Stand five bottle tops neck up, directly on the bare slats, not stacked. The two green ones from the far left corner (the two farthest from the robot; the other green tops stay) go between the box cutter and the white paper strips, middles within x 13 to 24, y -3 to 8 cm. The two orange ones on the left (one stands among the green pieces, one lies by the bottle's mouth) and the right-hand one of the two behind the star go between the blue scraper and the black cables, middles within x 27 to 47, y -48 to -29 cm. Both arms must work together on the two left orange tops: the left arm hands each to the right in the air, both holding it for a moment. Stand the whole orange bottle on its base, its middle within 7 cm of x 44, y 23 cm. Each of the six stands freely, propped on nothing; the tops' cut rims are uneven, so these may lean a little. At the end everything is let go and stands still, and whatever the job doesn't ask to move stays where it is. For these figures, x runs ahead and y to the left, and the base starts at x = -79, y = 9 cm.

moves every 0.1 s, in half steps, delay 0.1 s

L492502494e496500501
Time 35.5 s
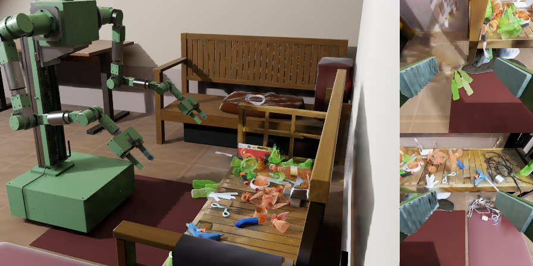C520 R446677630570566475466501406086e316645672 L502693822570567475466501406086e373647873 E500545

L463504475502502506500e488502502
R497504499 L428504458507502513500e479502507
L398502447507500514500e471502513
L375498447507496514500e463500515
L361488454507494514500e459500517
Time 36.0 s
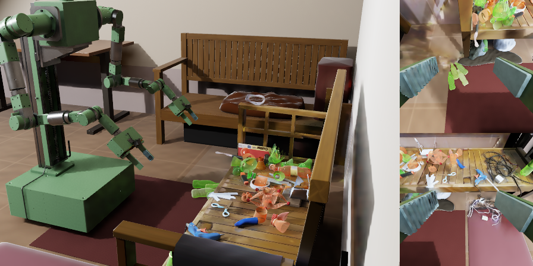C520 R446677630570567475466501406086e316645672 L484693813564574478466502406086e369647876 E500545

L356476464507490513500e457498515
L360468476502486512500e457498515
L373464488500484511500e460498514
L390464497498484507500e464496511
L418470502498486505500e471498508
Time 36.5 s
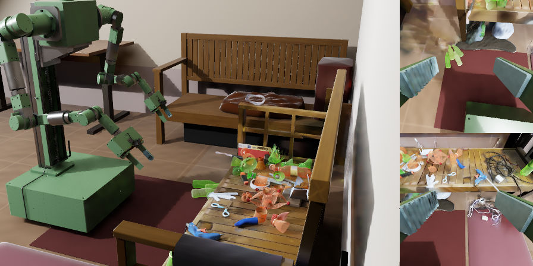C520 R446677630570567475466501406086e316645672 L449685807557581488478501403086e359646880 E500545

L454484502499490503500e484498502
L483494495e493500498
L496500495
L501500496
L501500496
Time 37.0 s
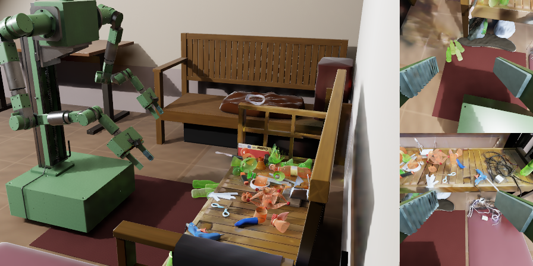C520 R446677630570567475466501406086e316645671 L440682808556582491483501401086e356646881 E500545

L501500496
L501500496
hold
B505499501
B510498501
B515497501
B518496500
B518495500
B518495500
B518495500
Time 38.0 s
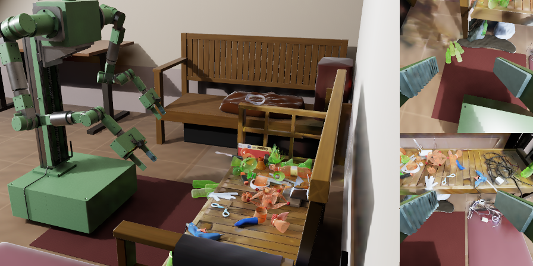C520 R450677628570567475466501406086e320645669 L444682806557582491483501401086e360646879 E500545

B518495500
B519495500
B519495500
B519495500
B519495501
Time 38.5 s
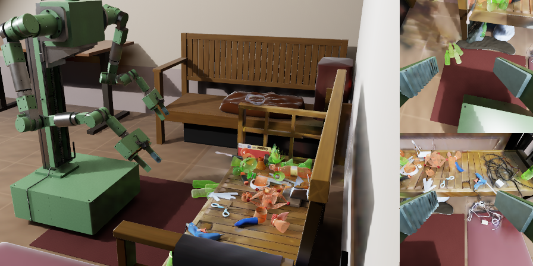C520 R455677625570567475466501406086e325645666 L449682802557582491483501401086e365646876 E500545

B518495501
B518495500
B518495500
B519495500
B519495500
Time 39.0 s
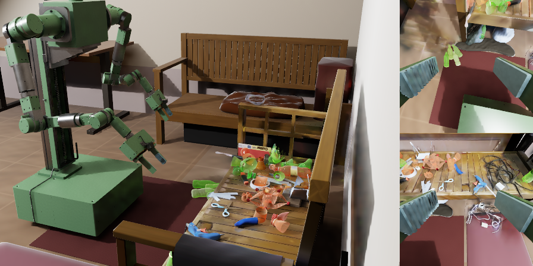C520 R460677622570567475466501406086e330645663 L454682799557582491483501401086e370646873 E500545

B519495500
B519496500
B518496501
B518496501
B518495500
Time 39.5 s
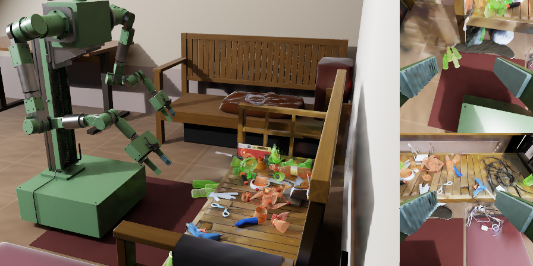C520 R465677619570567475466501406086e335645660 L460682796557582491483501401086e375646870 E500545

B518495500
B519495500
B519495500
B519495501
B519495501
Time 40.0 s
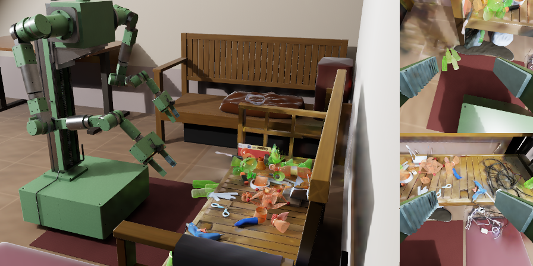C520 R471677616570567475466501406086e341645657 L465682793557582491483501401086e380646867 E500545

B518495500
B518495500
B518495500
B518495500
B519495500
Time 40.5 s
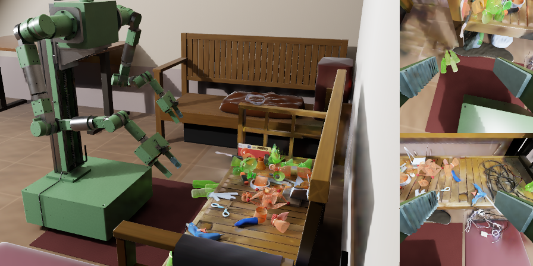C520 R476677612570567475466501406086e346645653 L470682790557582491484501401086e385646863 E500545

B519495500
B519495501
B519495501
B518495500
B518495500
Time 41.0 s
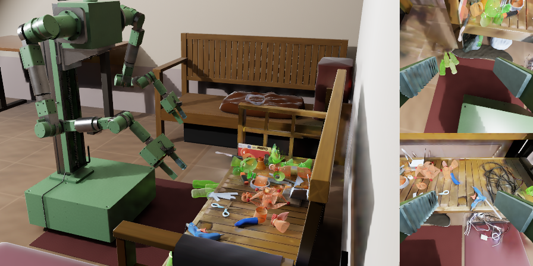C520 R481677609570567475467501406086e351645650 L475682787557582491484501401086e391646860 E500545

B518496500
B518496500
B519496500
B519495500
B519495501
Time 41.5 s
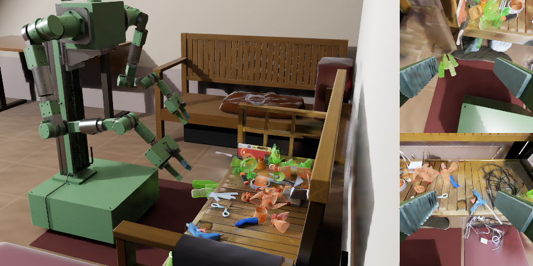C520 R486677606571567475467501406086e356645647 L480682784557582491484501401086e396646857 E500545

B519495501
B518495501
B518495500
B518495500
B518495500
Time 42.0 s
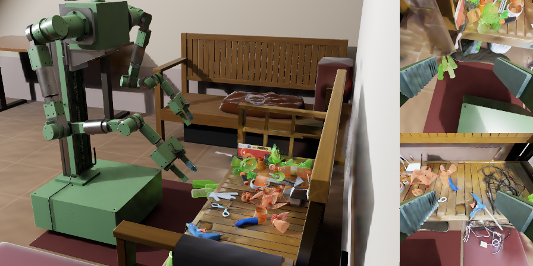C520 R492677603571567476467501406086e362645644 L485682781557582491484501401086e401646854 E500545

B519495500
B519495500
B519495500
B519495500
B518495501
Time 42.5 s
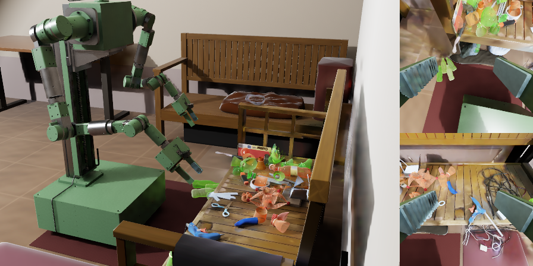C520 R497677600571567476467501406086e367645641 L491682777557582491484501401086e406646851 E500545

B518495501
B518495500
B518495500
B519495500
B519495500
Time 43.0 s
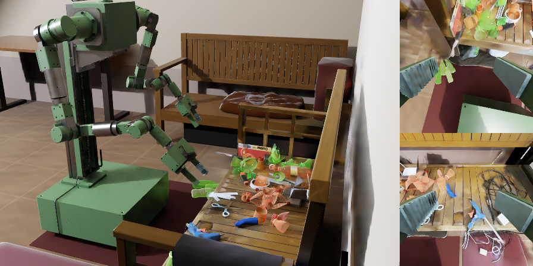C520 R502677597571567476467501406086e372645637 L496682774557582491484501401086e411646848 E500545

B519495500
B519496500
B518496501
B518496501
B518495500
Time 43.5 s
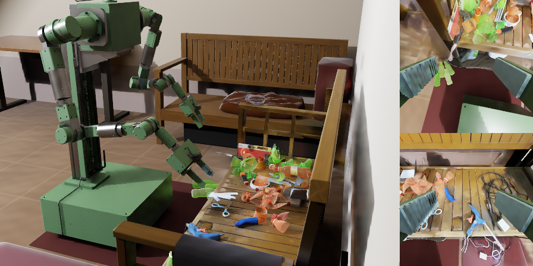C520 R508677594571567476467501406086e377645634 L501682771557582491484501401086e416646844 E500545

B518495500
B519495500
B519495500
B519495501
B519495500
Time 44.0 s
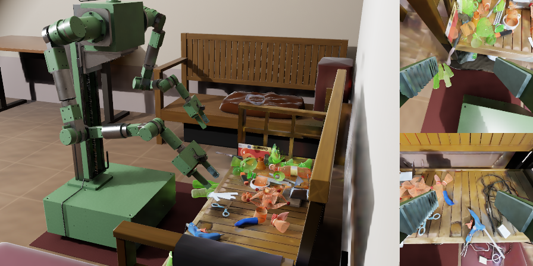C520 R513677591571567476467501406086e383645631 L506682768557582491484501401086e421646841 E500545

B518495500
B518495500
B518495500
B518495501
B519495501
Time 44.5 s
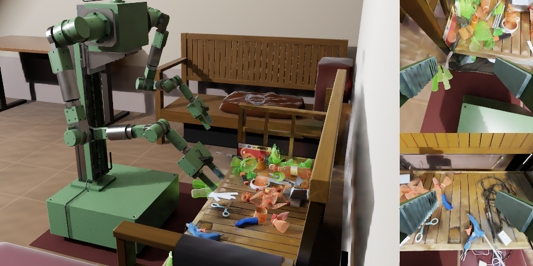C520 R518677587571567476467501406086e388645628 L511682765557582491484501401086e427646838 E500545

B519495500
B519495500
B519495500
B518495500
B518495501
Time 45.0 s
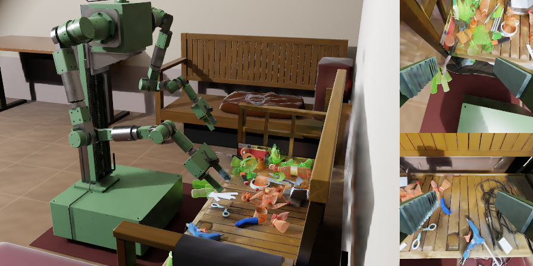C520 R523677584571567476467501406086e393645625 L517682762557582491484501401086e432646835 E500545

B518495500
B518496500
B519496500
B519495500
B519495501
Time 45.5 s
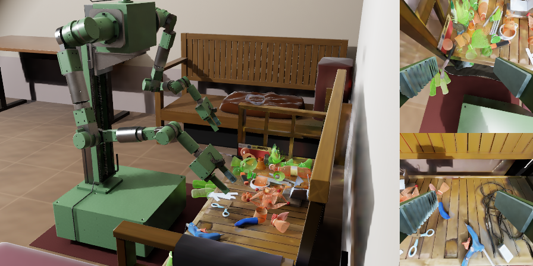C520 R529677581571567476467501406086e398645622 L522682759557582491484501401086e437646832 E500545

B519495500
B518495500
B518495501
B518495500
B518495500
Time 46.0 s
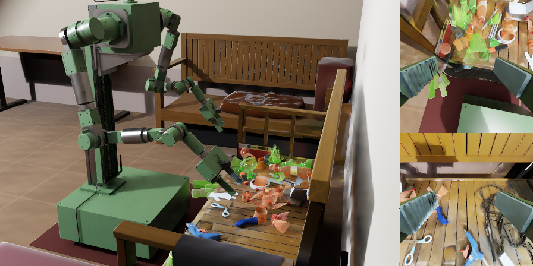C520 R534677578571567476467501406086e404645618 L527682755557582491484501401086e442646829 E500545

B519495500
B519495500
B519495501
B519495501
B518495500
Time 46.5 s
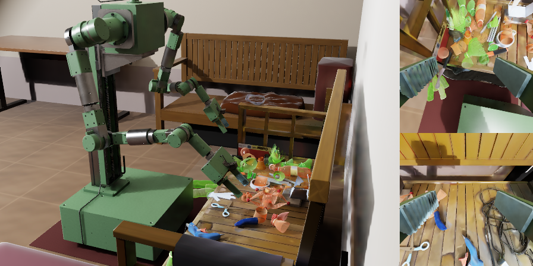C520 R539677575571567476467501406086e409645615 L532682752557582491484501401086e447646825 E500545

B518495500
B518496500
B518496500
B519496500
B519495501
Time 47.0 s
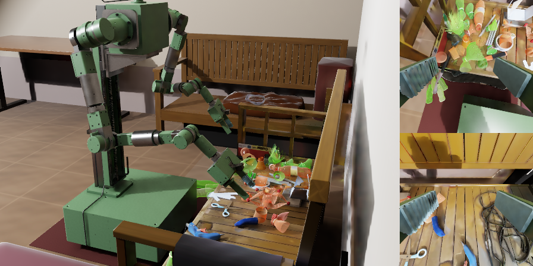C520 R544677572571567476467501406086e414645612 L537682749557582491484501401086e452646822 E500545

B519495501
B519495500
B518495500
B518495500
B518495500
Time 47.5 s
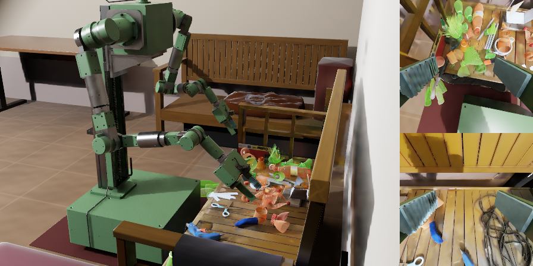C520 R550677569571567476467501406086e419645609 L543682746557582492484501401086e458646819 E500545

B518495500
B519495501
B519495501
B519495500
B519495500
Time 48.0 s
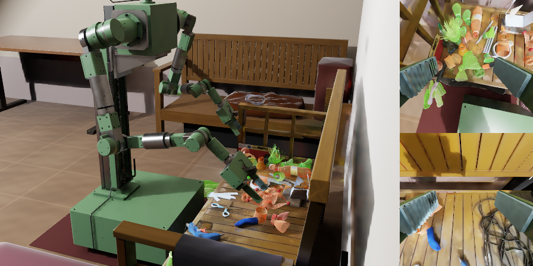C520 R555677566571567476467501406086e425645606 L548682743557582492484501401086e463646816 E500545

B518495500
B518495500
B518495501
B518495500
B514496500
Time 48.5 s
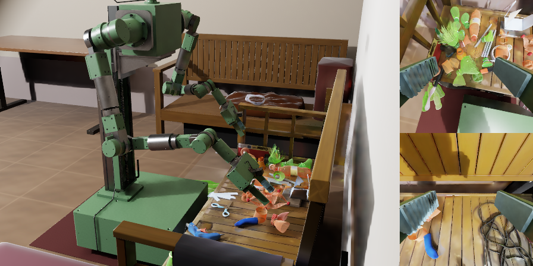C520 R560677563571567476467501406086e430645603 L553682740557582492484501401086e468646813 E500545

B509497500
hold
hold
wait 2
R502504499503502501500e503500503
R505516496509510501500e517500513
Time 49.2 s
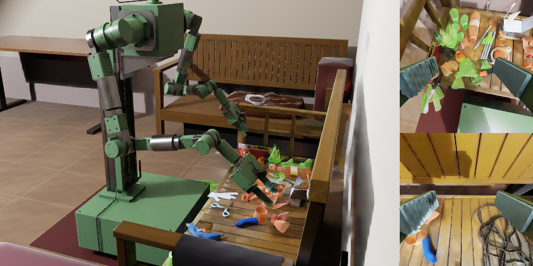C520 R562677561570567476467501406086e433645602 L555682739557582492484501401086e470646811 E500545

R509534497518522502500e532500525
R515548501525530504500e548496536
R519562512532536506500e562492546
R521572531537540508500e569488552
R525574553539540510500e575482557
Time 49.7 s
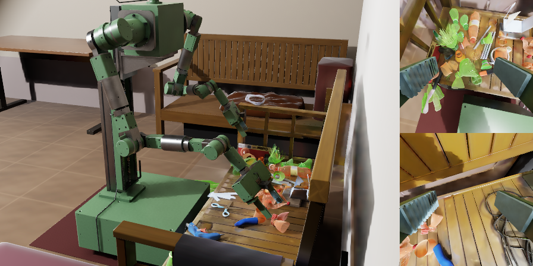C520 R565690562561575474443518420086e443644610 L555682738557582492484501401086e470646811 E500545

R524578574541540513500e575476559
R523574596541538513500e574472561
R522564611536534513500e566468562
R519556622535528515500e560466558
R518540621529522515500e553466549
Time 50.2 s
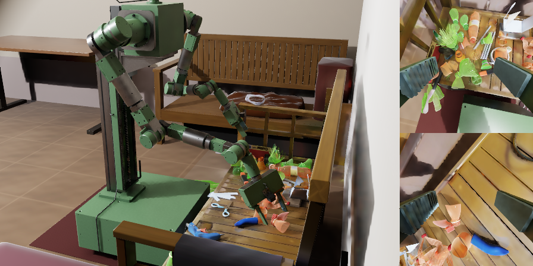C520 R570710585542589486416533456086e461637625 L555682738557582492484501401086e470646811 E500545

R513526605523518511500e542472543
R508518584516512509500e529478534
R505510551508508506500e517486519
R505502520e506496506
R501500504
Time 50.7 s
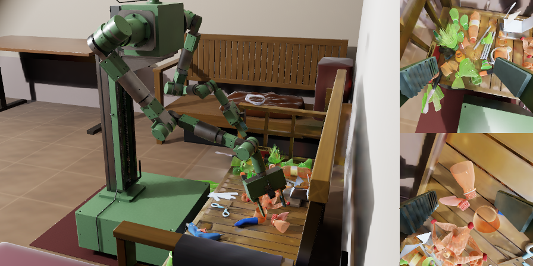C520 R573716606533594495409531472086e470631634 L555682739557582492484501401086e470646811 E500545

hold
hold
hold
R500504500501496502460
R499508498501494502460
R499508498499494503476
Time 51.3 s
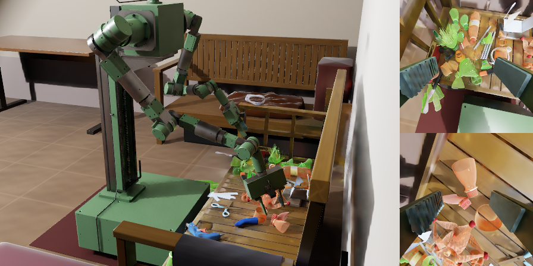C520 R573716607533594496409530471060e471631634 L555682739557582492484501401086e470646811 E500545

R499510498499492503494
R501508497499492503500
R501506496
R501506497501494502500e499504479
R499510498499492503500e500504475
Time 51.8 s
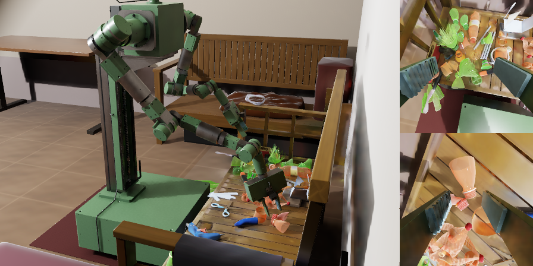C520 R573718606531595498411528466046e472631631 L555682739557582492484501401086e470646811 E500545

R501508496499494503500
R499508496499494503500
R499508498499492503500
R499508498
R501506497
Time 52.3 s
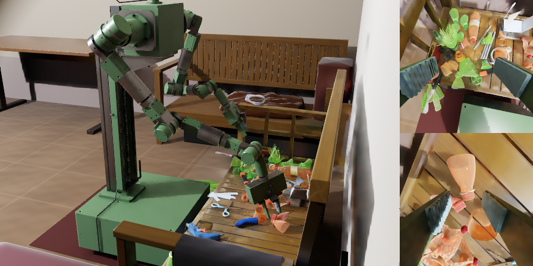C520 R573720606529596499412526459046e473631627 L555682739557582492484501401086e470646811 E500545

R502508499
R504508501
R504508501
R502508499
R502510499
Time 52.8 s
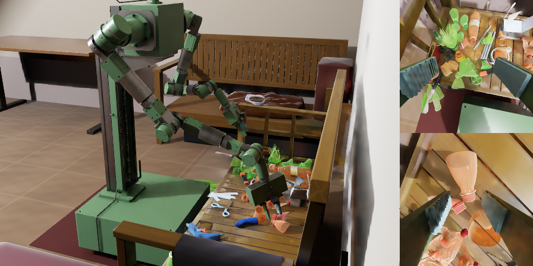C520 R573722606529596499413526459046e474630626 L555682739557582492484501401086e470646811 E500545

R502510499
R502508499
R504508499
R504508499
R502508499
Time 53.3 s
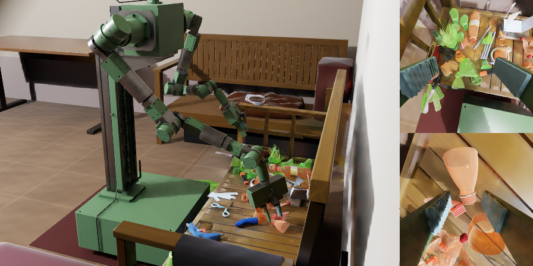C520 R574725606529596499413526459046e475629624 L555682739557582492484501401086e470646811 E500545

R502508499
R502508499
R504508499
R504510499
R502510499
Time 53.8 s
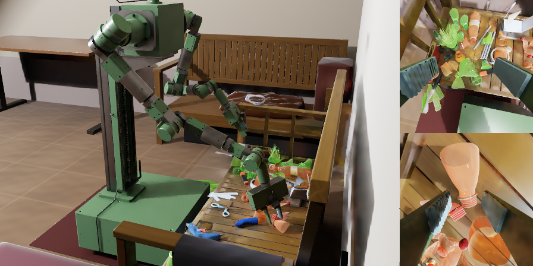C520 R575727606529596499413526459046e477628623 L555682739557582492484501401086e470646811 E500545

R502508499
R502508499
R504508499
R504508499
R502508499
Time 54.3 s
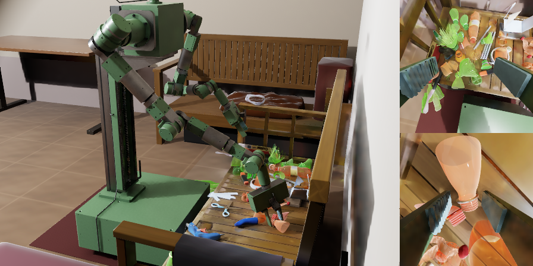C520 R575729606529596499413526459046e478627621 L555682739557582492484501401086e470646811 E500545

R502504499
hold
hold
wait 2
R498502501500500500495
R500502500500500500495
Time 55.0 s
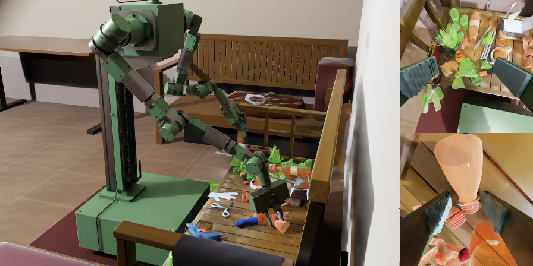C520 R576730606529596499413526459044e479627620 L555682739557582492484501401086e470646811 E500545

R500500500500500500492
R500500500500500500492
R498502501500500500492
R500500500500500500492
R500500500500500500492
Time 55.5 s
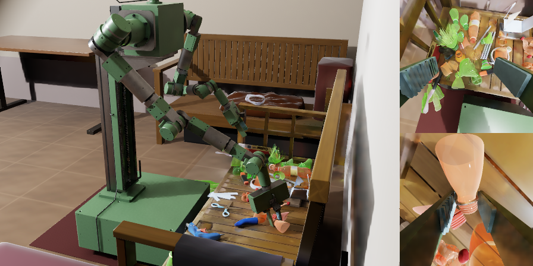C520 R576730605529596499413526459031e479627620 L555682739557582492484501401086e470646811 E500545

R500500500500500500492
R500500500500500500492
R500500500500500500492
R500500500500500500495
R500500500500500500506
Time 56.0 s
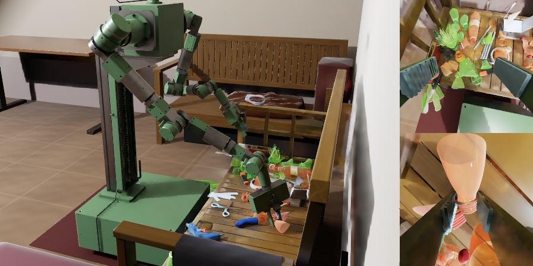C520 R576730605529596499413526459028e479627620 L555682739557582492484501401086e470646811 E500545

R490462489
R482426479
R483408489
R484402503
R489398506
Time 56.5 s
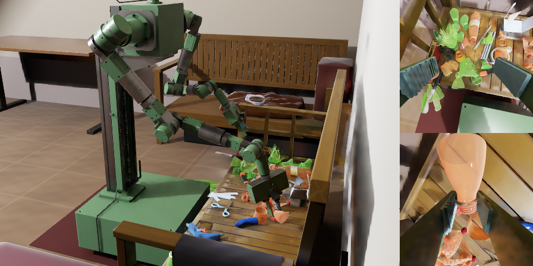C520 R573714601529596498412525459028e473630626 L555682739557582492484501401086e470646811 E500545

R489398504
R492444503
R499486503
hold
Re497504491
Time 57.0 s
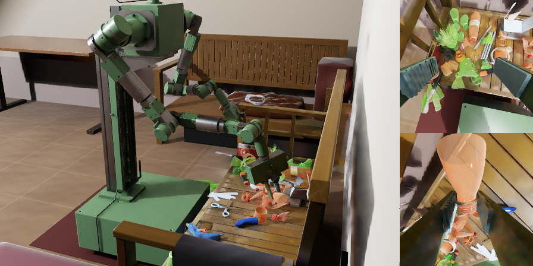C520 R572697602529596498413526459028e472631631 L555682739557582492484501401086e470646811 E500545

Re495504491
hold
hold
hold
hold
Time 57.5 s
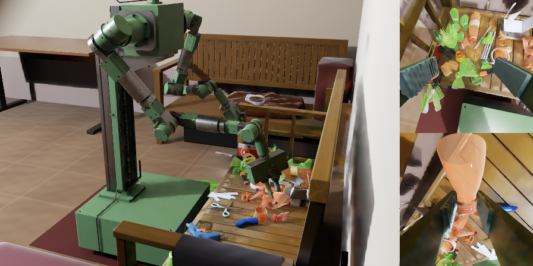C520 R572697603529596498413526459028e471631630 L555682739557582492484501401086e470646811 E500545

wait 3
R499502496498498501500e497502499
R497506486492492501500e496504495
R495510472482484502500e492506490
R491514456472476503500e489510487
R489516444464468506500e486512484
R487518437459460510500e484512478
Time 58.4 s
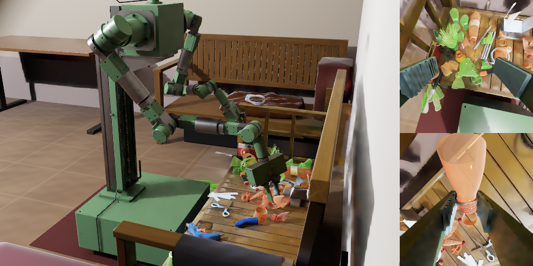C520 R571699596528595487420516443028e470633628 L555682739557582492485501401086e470646811 E500545

R487516426451454512500e480514473
R487512420446450516500e477516470
R488508415439444521500e474516467
R490504417436440524500e471516465
R492500420435436531500e469516464
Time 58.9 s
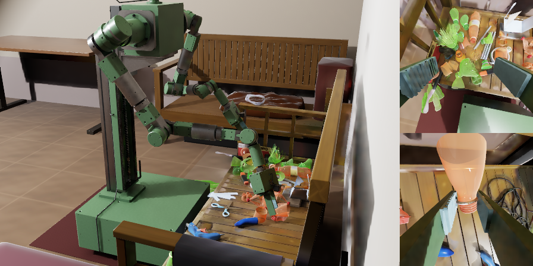C520 R568702575529584454457469415028e464637620 L555682739557582492485501401086e470646811 E500545

R494496426434434535500e468516462
R499492435431432539500e465516461
R499492443428432542500e463514460
R501494455429434546500e463512460
R501498466430436547500e462510458
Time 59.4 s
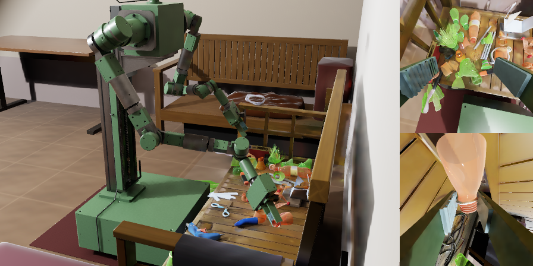C520 R567701558542557429528418450028e455641610 L555682739557582492485501401086e470646811 E500545

R500502477430436547500e462510458
R498508488430438549500e461508461
R495514498434444548500e466506463
R495520504437448545500e469504464
R491526510440452542500e469502466
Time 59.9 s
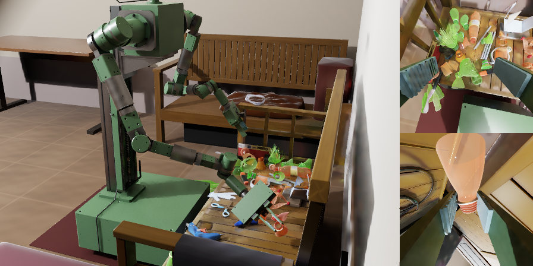C520 R568702554564534431570436533028e446643600 L555682739557582492485501401086e470646811 E500545

R487528513447456537500e471502470
R486528513454462533500e472500474
R485528512459468529500e478500478
R486524509468474524500e483500482
R490518508478482516500e487500487
